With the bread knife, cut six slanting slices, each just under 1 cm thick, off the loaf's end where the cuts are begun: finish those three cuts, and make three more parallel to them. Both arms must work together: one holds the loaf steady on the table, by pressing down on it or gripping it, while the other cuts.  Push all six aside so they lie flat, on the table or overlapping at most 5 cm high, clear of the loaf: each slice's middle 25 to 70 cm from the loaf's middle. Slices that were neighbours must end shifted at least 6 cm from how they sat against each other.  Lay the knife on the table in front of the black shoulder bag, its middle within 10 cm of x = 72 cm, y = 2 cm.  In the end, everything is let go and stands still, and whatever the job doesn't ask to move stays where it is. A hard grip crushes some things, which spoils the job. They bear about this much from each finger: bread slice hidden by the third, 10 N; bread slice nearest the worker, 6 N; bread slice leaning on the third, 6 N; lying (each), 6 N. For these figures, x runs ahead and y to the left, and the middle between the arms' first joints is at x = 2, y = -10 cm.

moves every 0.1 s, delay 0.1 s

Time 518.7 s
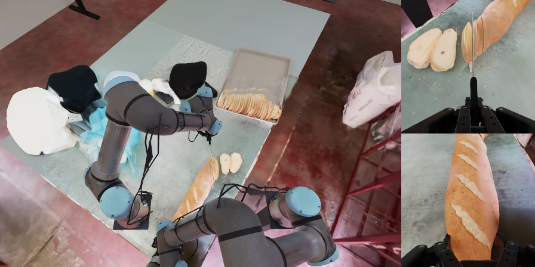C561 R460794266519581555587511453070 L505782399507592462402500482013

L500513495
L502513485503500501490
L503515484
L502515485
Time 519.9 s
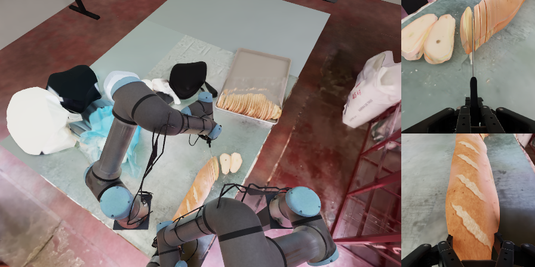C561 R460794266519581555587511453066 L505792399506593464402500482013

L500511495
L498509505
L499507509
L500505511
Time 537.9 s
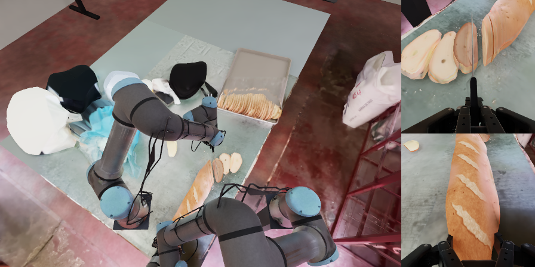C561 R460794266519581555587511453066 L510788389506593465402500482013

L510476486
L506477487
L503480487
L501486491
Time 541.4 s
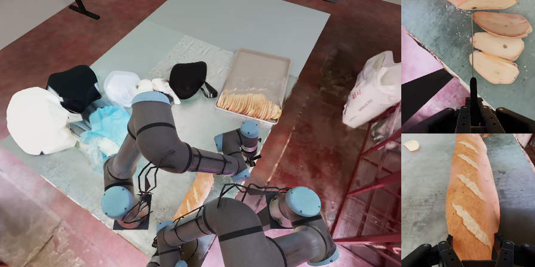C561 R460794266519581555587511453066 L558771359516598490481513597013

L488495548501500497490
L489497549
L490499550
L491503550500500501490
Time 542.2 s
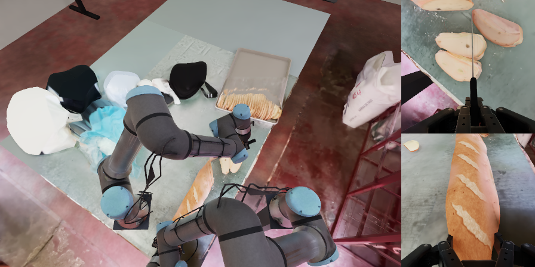C561 R460794266519581555587511453066 L554770381518598491482512598013

L498518543497500510490
L502526536496500515490
L506533530494500518490
L508538524494500521490
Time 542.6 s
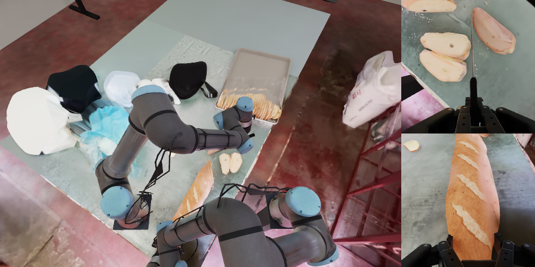C561 R460794266519581555587511453066 L554774391509599489481513597013

L510540521493500523490
L509536517494500520490
L507531514495500518490
L505522509497500512490
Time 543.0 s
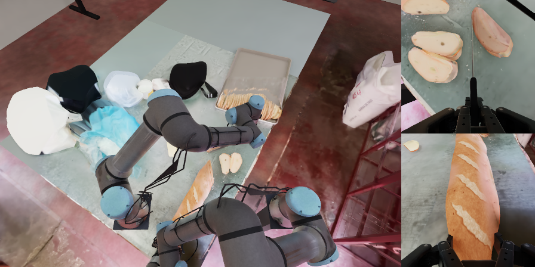C561 R460794266519581555587511453066 L557782396492598484478514597013

L503514505498500508490
L502508503499500504490
L501505502
L500503501
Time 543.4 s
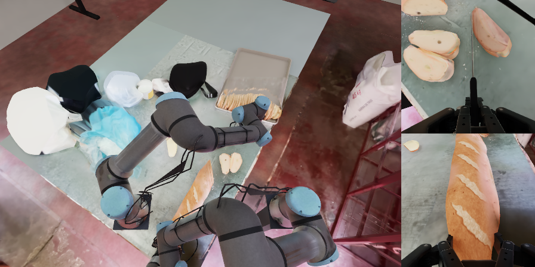C561 R460794266519581555587511453066 L558786398484597482477514596013

L500503501
L500502501
hold
hold
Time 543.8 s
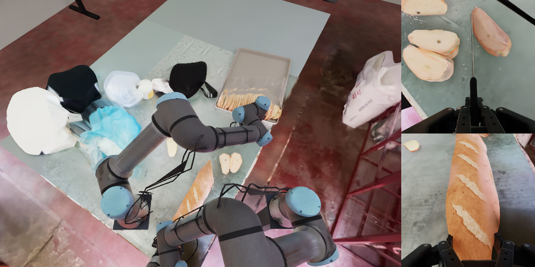C561 R460794266519581555587511453066 L558787398483597482477514596013

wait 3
L501503502501498502490
L503506503502497504490
L506514507504494510490
L510521509506492514490
L507523516506486516490
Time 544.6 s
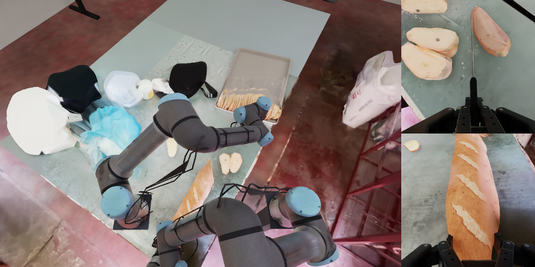C561 R460794266519581555587511453066 L558788399480597484474511596013

L503523523506482516490
L493517535504474512490
L484512545502469508490
L473507552501464505490
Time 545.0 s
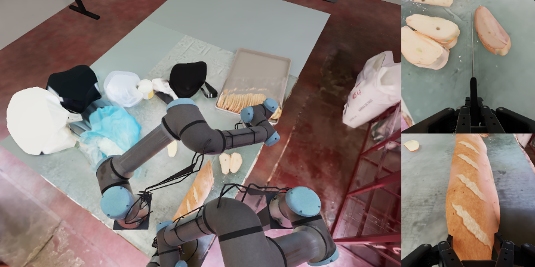C561 R460794266519581555587511453066 L560794404471594485460502592013

L466504555500461503490
L457502553500459501490
L451501550500458501490
L444500545500458500490
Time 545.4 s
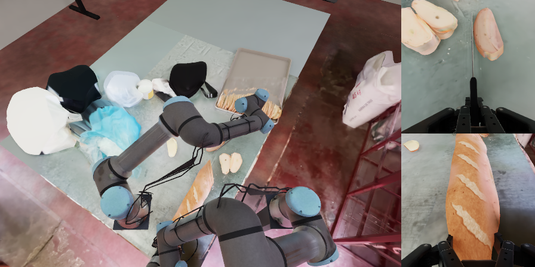C561 R460794266519581555587511453066 L552795417474594477434500575013

L440500541500458500490
L435499536500458500490
L431497532500458500490
L428498526500460500490
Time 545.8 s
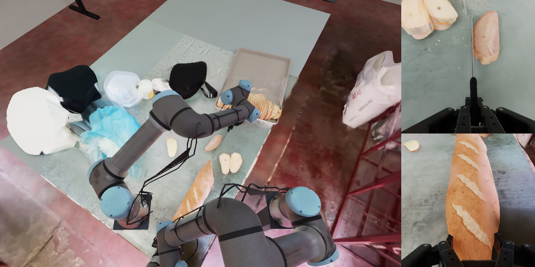C561 R460794266519581555587511453066 L539796428483594469412500547013

L425498522500461500490
L423498518500464500490
L422498514500466500490
L421497510500470500490
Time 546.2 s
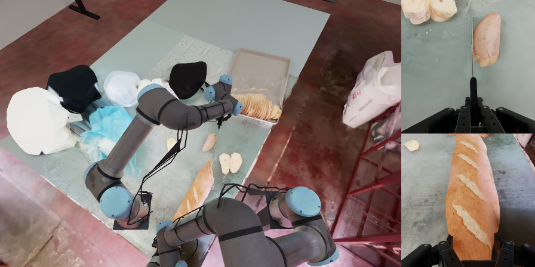C561 R460794266519581555587511453066 L521796435494594466401500517013

L421497507500474500490
L420497504500479500490
L420498501501483500490
L420498497501488500490
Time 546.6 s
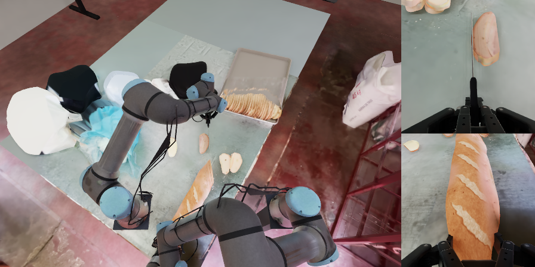C561 R460794266519581555587511453066 L502795437501594465400499494013

L420498493501492499490
L430497492500495499490
L439496491
L459486490
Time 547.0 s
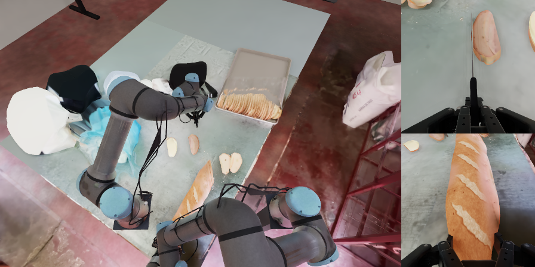C561 R460794266519581555587511453066 L483795437505594466401500486013

L476477490
L500468474498499500490
L519463459497499500490
L537463438495499499490
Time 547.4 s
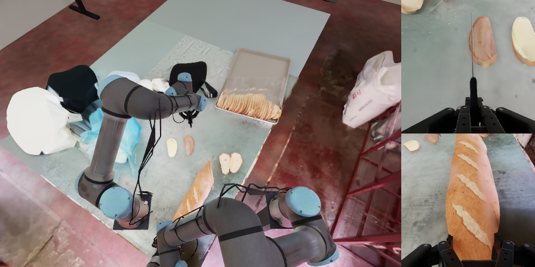C561 R460794266519581555587511453066 L476791434505594465401500485013

L550465422494498499490
L554472412494498499490
L555478408494498499490
L552487407495498499490
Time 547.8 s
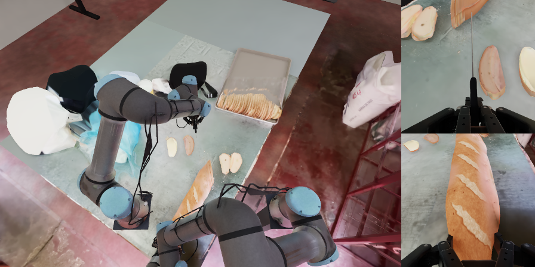C561 R460794266519581555587511453066 L486783417506592461401500484013

L548494408496499499490
L539498421
L531500434
L520500455
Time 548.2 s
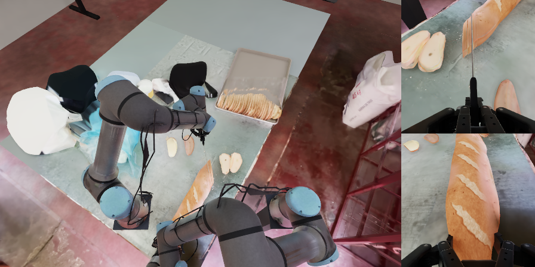C561 R460794266519581555587511453066 L496781398507590458402500483013

L512500472
L507499485
L504499492
L502499497
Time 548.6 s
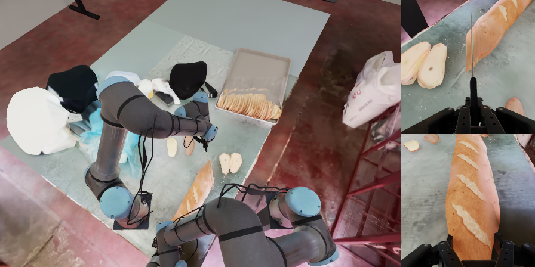C561 R460794266519581555587511453066 L500781387507590457402500483013

hold
L500499502
L499499503
L499500503
L499500503
L499500502
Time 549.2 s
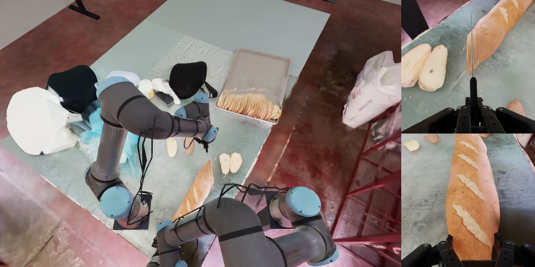C561 R460794266519581555587511453066 L500781386507590457402500483013

hold
hold
hold
hold
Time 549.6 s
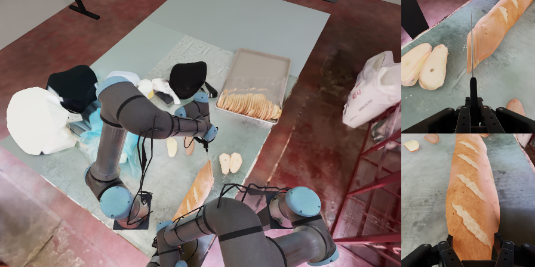C561 R460794266519581555587511453066 L500781386507590457402500483013

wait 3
L500502499498499500490
L500504499496499499490
L500509498491499498490
L501512499487499497490
L501516498483500496490
L501518498480500496490
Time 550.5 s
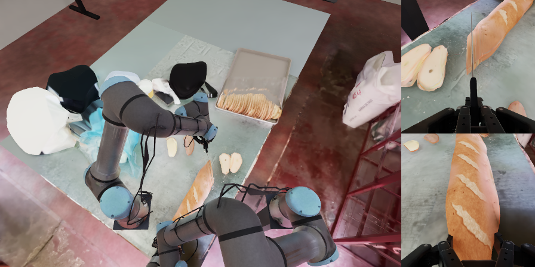C561 R460794266519581555587511453066 L500783386508587452402499482013

L501520498479500495490
L501520498478500495490
L501518499481499496490
L500516500484499496490
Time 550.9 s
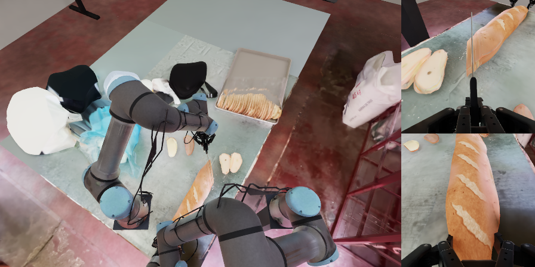C561 R460794266519581555587511453066 L500788385511577437402499482013

L501512498489499497490
L501509496493500498490
L502506491496500499490
L503504486
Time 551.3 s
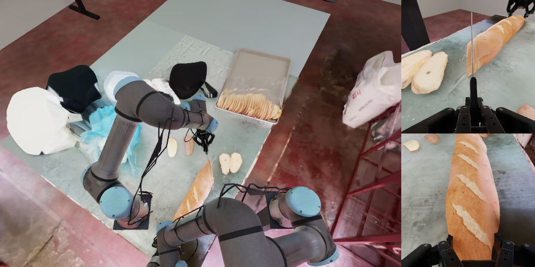C561 R460794266519581555587511453066 L500791384513570430402499482013

L504503484500500500490
L504503482502500500490
L503502491504500501490
L501502500506500501490
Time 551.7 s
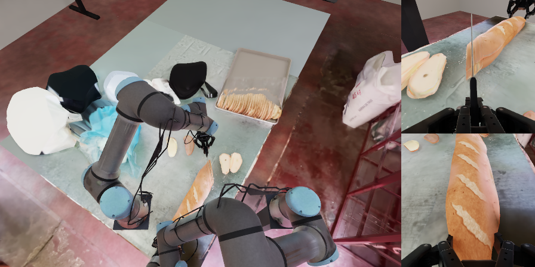C561 R460794266519581555587511453066 L501793381512569429402499482013

L499503510508500501490
L498504516509500501490
L499504514510500501490
L500504509510500502490
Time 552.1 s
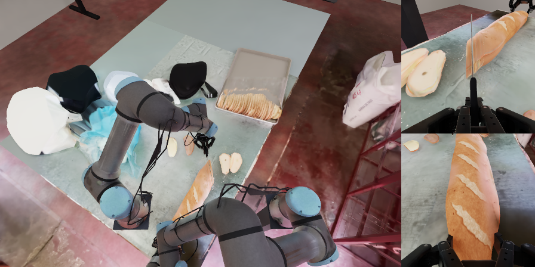C561 R460794266519581555587511453066 L501793381512573432402499482013

L501504500509500502490
L503503492509500502490
L502502495510500502490
L501502500511500502490
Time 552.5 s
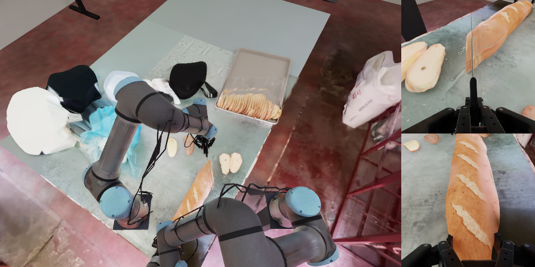C561 R460794266519581555587511453066 L500795382511578439402499481013

L498501515513500502490
L496500528514500502490
L495499531515500502490
L495499531515500503490
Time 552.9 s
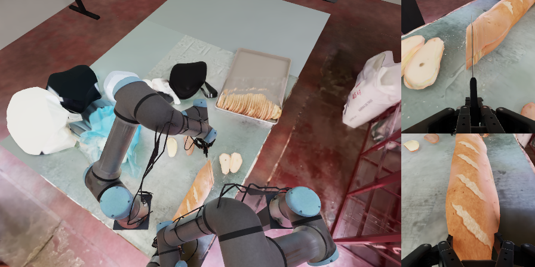C561 R460794266519581555587511453066 L500796385509584447402499481013

L498498516514500502490
L500497502513500502490
L503497492511500502490
L504497488510500502490
